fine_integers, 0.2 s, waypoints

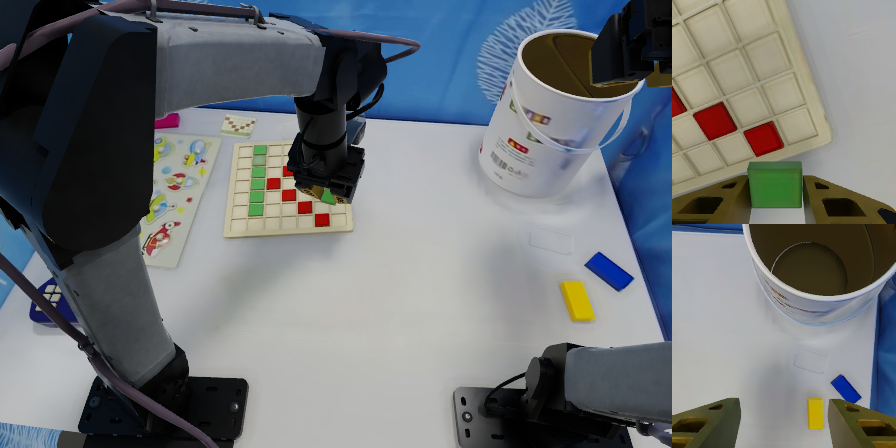R 274 -270 301, 45 1 -90, 0 -100 -1, 44. L 293 37 75, 7 -3 -100, -27 -96 1, 23. Camera -81 6 554, 55 3 -83, 4 -100 -1
27361,-26992,30104,-30450,29,-7159,4378,29280,3695,7525,30920,-4218,1159,2300

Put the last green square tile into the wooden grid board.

27359,-26968,30092,-30437,38,-7143,4487,28287,11318,8052,31200,-1905,1455,1924
